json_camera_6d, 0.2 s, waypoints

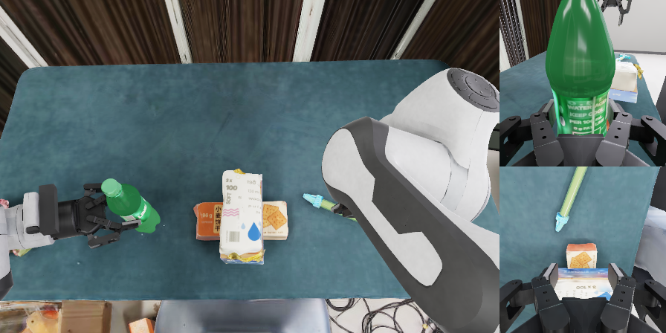R 168 48 660, -24 41 88, 1 91 -42, 60. L -253 90 732, 94 -14 32, 27 87 -40, 58. Camera 857, -2 -42 -91
{"right": {"position": [0.168, 0.048, 0.660], "rotation": [0.971, 0.092, 0.221, 0.009, 0.909, -0.417], "gripper": 0.060}, "left": {"position": [-0.253, 0.090, 0.732], "rotation": [0.224, -0.464, -0.857, 0.266, 0.875, -0.405], "gripper": 0.058}}

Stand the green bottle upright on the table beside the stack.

{"right": {"position": [0.168, 0.049, 0.659], "rotation": [0.968, 0.098, 0.231, 0.007, 0.909, -0.417], "gripper": 0.060}, "left": {"position": [-0.252, 0.102, 0.771], "rotation": [0.229, -0.468, -0.854, 0.268, 0.873, -0.407], "gripper": 0.018}}
